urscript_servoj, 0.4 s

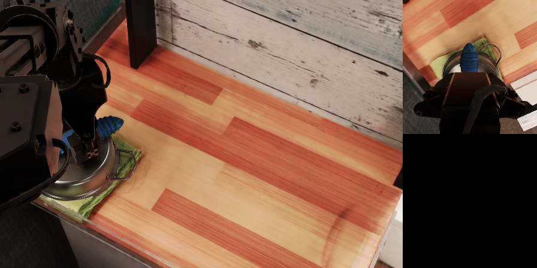R joints 34 12 26 0 53 63, 246 167 54, -1 -1 -100, -48 -88 1, 41. Camera 0 -129 603, 47 29 -83, 52 -86 0
servoj([0.6016, 0.2064, 0.4482, -0.0006, 0.9310, 1.0916])
rq_move(44)

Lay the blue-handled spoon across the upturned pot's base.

servoj([0.5991, 0.1404, 0.4090, -0.0020, 1.0353, 1.0885])
rq_move(0)
